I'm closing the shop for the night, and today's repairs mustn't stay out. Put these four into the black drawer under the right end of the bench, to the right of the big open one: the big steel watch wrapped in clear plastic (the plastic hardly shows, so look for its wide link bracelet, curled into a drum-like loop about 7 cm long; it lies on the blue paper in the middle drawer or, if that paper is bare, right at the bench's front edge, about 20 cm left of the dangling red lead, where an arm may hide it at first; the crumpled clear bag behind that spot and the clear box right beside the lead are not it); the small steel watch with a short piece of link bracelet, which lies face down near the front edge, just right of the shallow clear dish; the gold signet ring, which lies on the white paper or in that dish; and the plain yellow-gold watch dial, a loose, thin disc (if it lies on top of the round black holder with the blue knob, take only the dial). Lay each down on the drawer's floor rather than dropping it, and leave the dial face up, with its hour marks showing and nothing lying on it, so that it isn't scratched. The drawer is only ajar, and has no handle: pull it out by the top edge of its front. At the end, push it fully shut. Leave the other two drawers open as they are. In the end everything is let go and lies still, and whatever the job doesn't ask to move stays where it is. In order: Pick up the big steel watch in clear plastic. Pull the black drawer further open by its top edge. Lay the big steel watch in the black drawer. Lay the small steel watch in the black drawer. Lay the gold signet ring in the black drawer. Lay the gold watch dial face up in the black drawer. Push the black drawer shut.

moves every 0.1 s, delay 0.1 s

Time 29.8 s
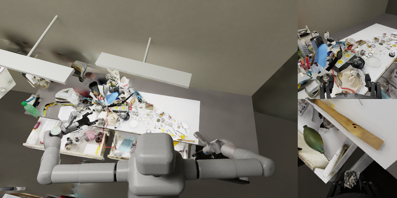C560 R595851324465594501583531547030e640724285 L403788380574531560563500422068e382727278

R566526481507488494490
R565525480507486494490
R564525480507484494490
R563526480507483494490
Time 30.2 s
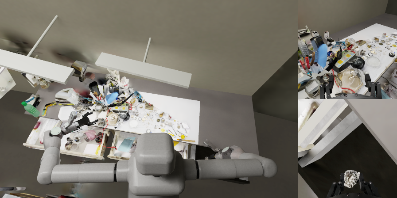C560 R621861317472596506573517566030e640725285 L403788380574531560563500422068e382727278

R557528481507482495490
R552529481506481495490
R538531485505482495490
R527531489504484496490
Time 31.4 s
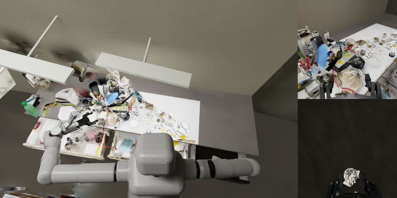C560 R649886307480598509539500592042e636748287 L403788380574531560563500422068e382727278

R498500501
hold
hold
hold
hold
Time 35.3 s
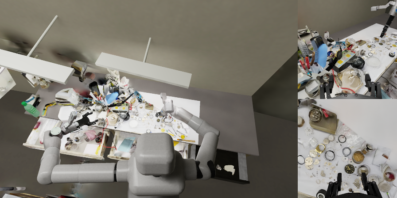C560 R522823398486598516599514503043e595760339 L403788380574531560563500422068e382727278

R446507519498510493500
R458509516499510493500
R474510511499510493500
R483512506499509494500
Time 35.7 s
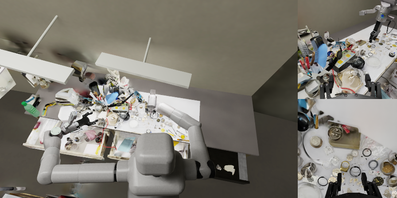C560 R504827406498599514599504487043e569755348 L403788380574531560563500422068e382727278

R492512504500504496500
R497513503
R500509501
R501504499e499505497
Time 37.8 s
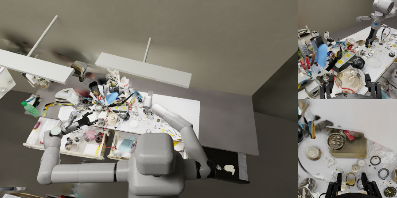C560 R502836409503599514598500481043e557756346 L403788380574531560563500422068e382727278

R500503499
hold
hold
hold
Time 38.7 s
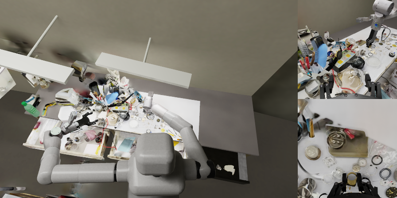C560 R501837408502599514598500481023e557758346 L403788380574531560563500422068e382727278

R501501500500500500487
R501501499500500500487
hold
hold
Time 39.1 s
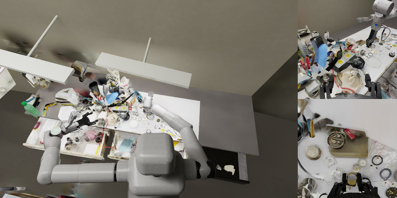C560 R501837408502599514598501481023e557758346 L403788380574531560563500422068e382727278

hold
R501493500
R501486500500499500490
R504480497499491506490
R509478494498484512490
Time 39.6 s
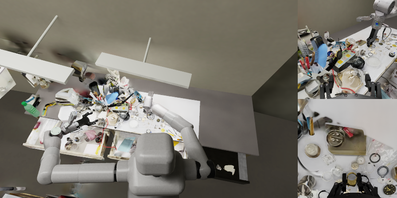C560 R502834407501599513599501484023e561758346 L403788380574531560563500422068e382727278

R524477486499482514490
R534476476499481515490
R541477467499482515490
R547479463499483514490
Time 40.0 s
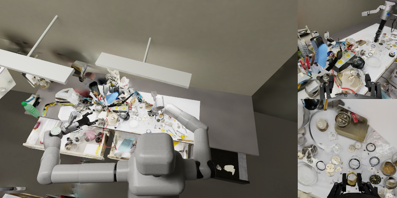C560 R509825398477597508597522512023e585759343 L403788380574531560563500422068e382727278

R548482456499485512490
R547485452500487511490e569485463
R545490448501489509490e564482457
R548495447501491506490
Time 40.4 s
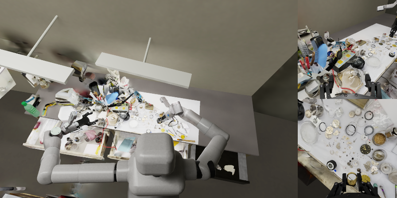C560 R525818379458591501586540532023e613756328 L403788380574531560563500422068e382727278

R545500446502493504490
R545505446502494502490
R543511448502495500490
R542514452503496498490e530461454
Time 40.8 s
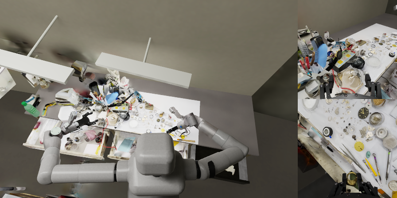C560 R541818358453588500579543543023e631749307 L403788380574531560563500422068e382727278

R543518454503496497490e524455459
R547520456504496495490
R551524458504496494490
R553527459504495493490
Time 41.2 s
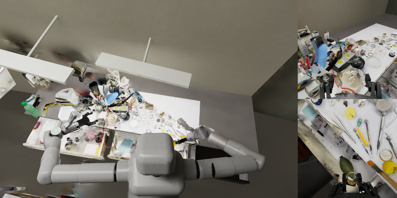C560 R558825341456590504578536552023e639733291 L403788380574531560563500422068e382727278

R555529463504494493490
R555530465504493493490
R558533470504493493490
R559534472504492493490
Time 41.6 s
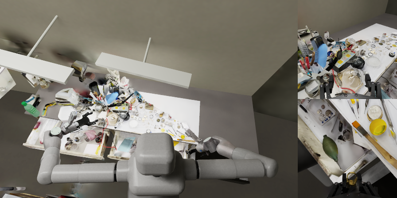C560 R578837327464593507574524562023e640719283 L403788380574531560563500422068e382727278

R559536475504491493490
R557537478504490493490
R554541481504488493490
R551543482504487494490
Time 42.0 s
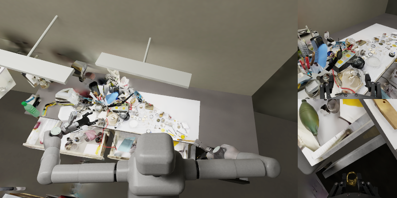C560 R602852318472595510566512575023e640718283 L403788380574531560563500422068e382727278

R544546485504486495490
R538547488503486495490
R524545493502488497490
R515542496502489497490
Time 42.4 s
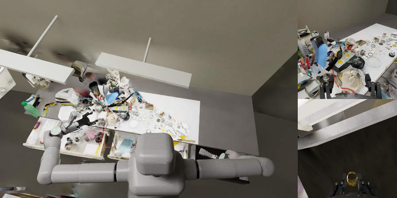C560 R619870312478597510549503587023e640729285 L403788380574531560563500422068e382727278

R506536499501492498490
R500530500501495499490
R497521502
R497515502
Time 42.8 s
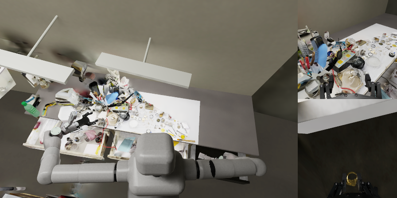C560 R622883311479597509540500592023e638741287 L403788380574531560563500422068e382727278

R499508502500500501522e498509496
R499503502500500501522e499505495
R499500501500500500517
hold
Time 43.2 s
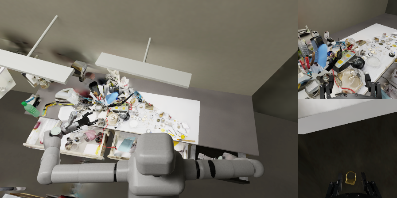C560 R622886311479597509540500592041e637745286 L403788380574531560563500422068e382727278

R498500502
R499500503
R499500503
R499500502
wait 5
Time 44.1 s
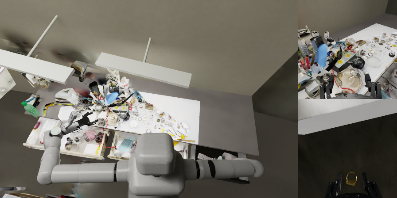C560 R622886311479597509539500592043e638744286 L403788380574531560563500422068e382727278

R502491499
R504483499
R508466498499505499500
R508453497498510498500
R499443501496514497500
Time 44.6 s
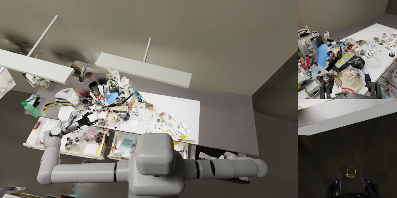C560 R623877311479597509544501590043e639735285 L403788380574531560563500422068e382727278

R489439505495516496500
R471444513496517497500
R460450518496518498500
R449459522497515499500
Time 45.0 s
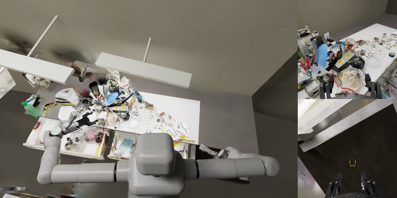C560 R616855313486599505566505575043e640717284 L403788380574531560563500422068e382727278

R445464525498513500500
R440468526499511502500
R440471527500509502500
R440472527501506503500
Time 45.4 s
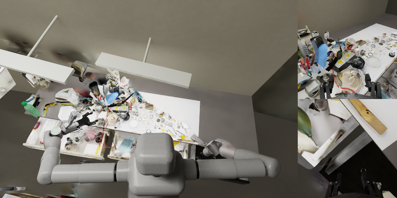C560 R595841323489599503580508560043e640717284 L403788380574531560563500422068e382727278

R440472528502503504500
R442472530503501504500
R443472531504500504500
R445475534504498504500
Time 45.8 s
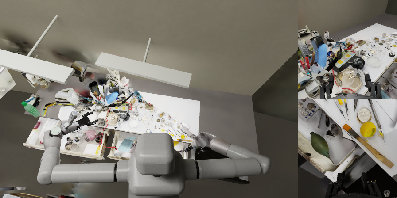C560 R574830333486599504583509555043e639731289 L403788380574531560563500422068e382727278

R446478536504496504500
R446484541504496503500
R447489544504496501500
R447499546502498499500
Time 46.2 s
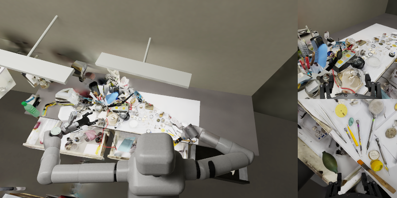C560 R555823348484598508581509558043e632749304 L403788380574531560563500422068e382727278

R447507548500499497500
R453513543499502495500
R460516538498504494500e450498553
R472516525497506493500e460489542
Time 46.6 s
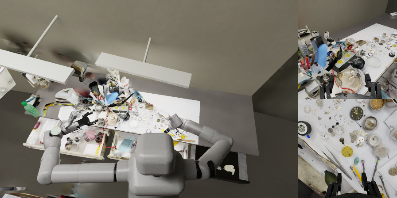C560 R537827366490599506582505557043e614759325 L403788380574531560563500422068e382727278

R483511520497507492500
R492511510499504495500
R497513504
R500510498e500492504
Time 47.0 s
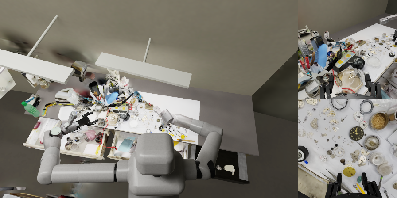C560 R531832373498600504586500551043e603757337 L403788380574531560563500422068e382727278

R500505496e501490505
R503499502
R502500501
R502501499
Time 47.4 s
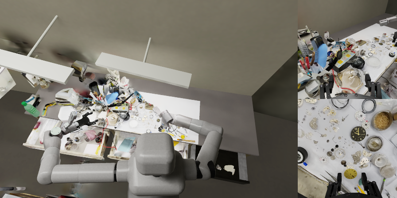C560 R531834372498600504586500551043e603755338 L403788380574531560563500422068e382727278

R501501499
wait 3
R500503499
R500506498
R500506498
R499506498e500486507
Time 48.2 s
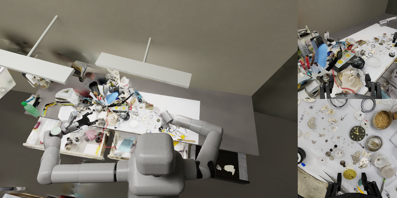C560 R531835372498600504586500551043e603755338 L403788380574531560563500422068e382727278

R499507498e499482510
R502503504
R501501503
R499502501
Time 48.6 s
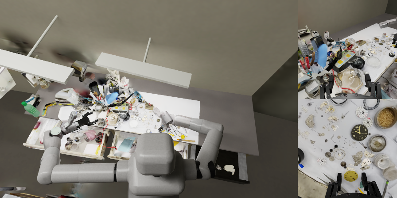C560 R531837371498600503586500551043e602751340 L403788380574531560563500422068e382727278

R499503500e498488506
R499503500e498486507
R500500500
R500500500
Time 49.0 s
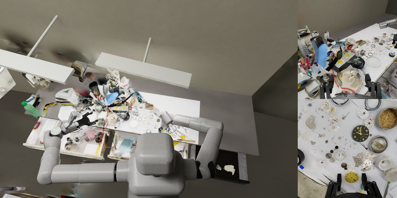C560 R531838371498600503586500551043e602748341 L403788380574531560563500422068e382727278

hold
hold
R500501500500500500477
R500502500500500500477
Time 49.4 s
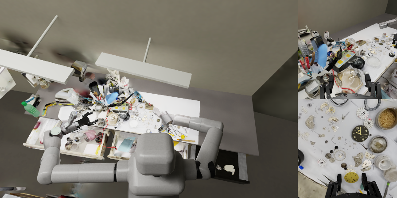C560 R531838371498600504586500551040e602748342 L403788380574531560563500422068e382727278

R500502500500500500485
R499502499500500500493
R500501499500500500493
R500501499499500500493
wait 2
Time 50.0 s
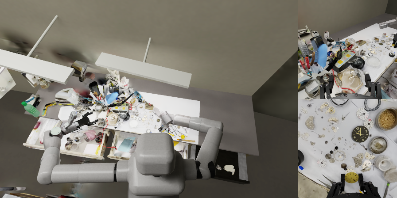C560 R531838372498600504586500551029e602748342 L403788380574531560563500422068e382727278

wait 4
R500492499500499501490
R500484499
R511472490500496507490
R521464480500493513490
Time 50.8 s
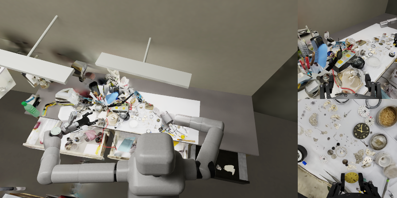C560 R531834370495600502585503553029e605746340 L403788380574531560563500422068e382727278

R538470467499496513490e564478455
R546477459499498512490e563477442
R552488454499499508490
R554495454499500506490
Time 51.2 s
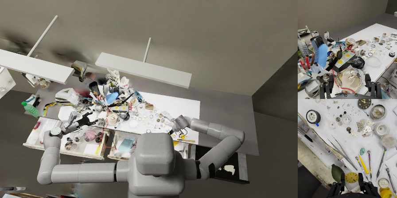C560 R544824356477597501579518559029e626738322 L403788380574531560563500422068e382727278

R554505455499501503490
R554512459499502501490
R554521462498501499490
R555526465
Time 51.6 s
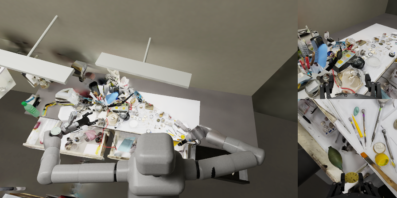C560 R563826339472596502577521560029e639730296 L403788380574531560563500422068e382727278

R555532470499500496490
R558536472500499495490
R558538474501496495490
R560539475500495494490
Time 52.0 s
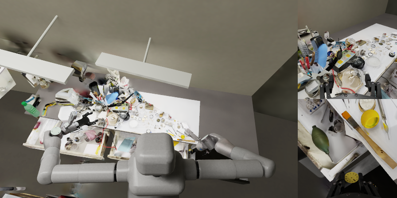C560 R585839328476597503576517563029e640723283 L403788380574531560563500422068e382727278

R559540476500494494490
R559541478501492495490
R559541478502490495490
R559542479502488495490
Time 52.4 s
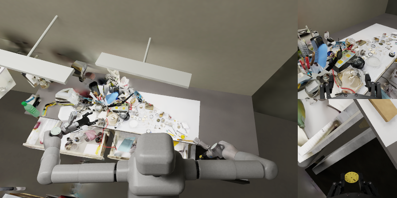C560 R608855320483598504568509572029e640723282 L403788380574531560563500422068e382727278

R554541479501487496490
R551541481501486496490
R541538484502485497490
R532536487502485498490
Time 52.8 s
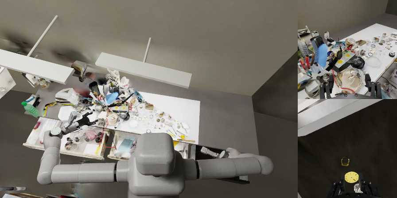C560 R629871312487599505553503585029e640729288 L403788380574531560563500422068e382727278

R518532491501488499490
R509528495500491499490e494527506
R502521498500496500490e495521501
R500517494
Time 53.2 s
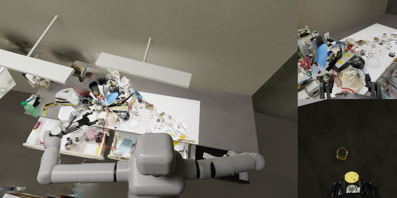C560 R635883311488599505539500592029e638739293 L403788380574531560563500422068e382727278

R500509495499500499514
R499503501500500500510
R499500502500500500507
R500500502
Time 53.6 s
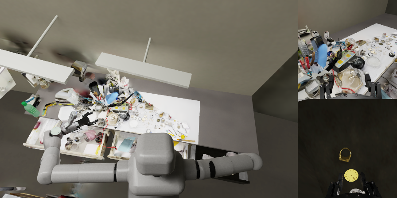C560 R636886309488599504539501592038e637743293 L403788380574531560563500422068e382727278

R500500502
R499500503
R499500502
hold
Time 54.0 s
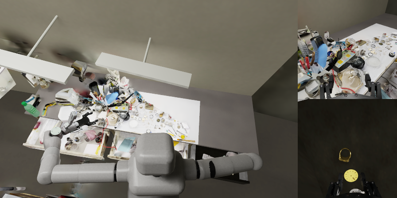C560 R635886309488599504539501592038e637742293 L403788380574531560563500422068e382727278

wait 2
R501491500
R502482499
R506463496502507500495
R508449493504514501495
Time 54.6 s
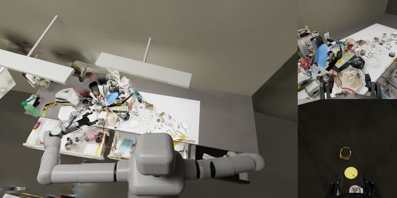C560 R635881309488599504541501591037e638737291 L403788380574531560563500422068e382727278

R510442478505519500481
R508442465506521499483
R505462444504519497479
R503483432502518495488
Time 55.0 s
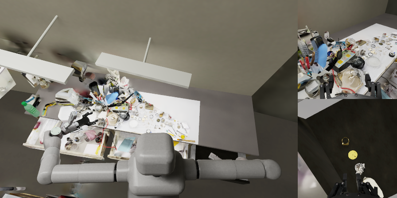C560 R637860300491598516563493578017e640719281 L403788380574531560563500422068e382727278

R498509438499515495494
R498527453498512495500
R495531476498507498500
R495528487498503500500
